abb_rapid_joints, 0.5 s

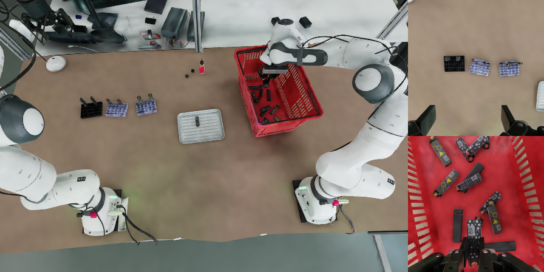R joints -26 42 47 -97 -28 116 -145, 608 -363 125, -16 4 -99, 6 100 3, 19. L joints 10 4 -10 -78 1 81 -4, 556 552 531, -1 -1 -100, 10 -99 1, 88. Camera -175 15 1166, 41 -1 -91, -5 -100 -1
T_ROB_R: MoveAbsJ [-26.0,41.7,47.1,-97.4,-28.1,116.2,-145.5], vmax, fine, tool0;
T_ROB_R: g_MoveTo 19.0;
T_ROB_L: MoveAbsJ [10.1,3.7,-9.9,-77.8,0.7,80.9,-4.3], vmax, fine, tool0;
T_ROB_L: g_MoveTo 87.6;

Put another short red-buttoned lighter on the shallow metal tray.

T_ROB_R: MoveAbsJ [-25.5,33.0,47.9,-99.1,-21.9,114.6,-128.3], vmax, fine, tool0;
T_ROB_R: g_MoveTo 0.3;
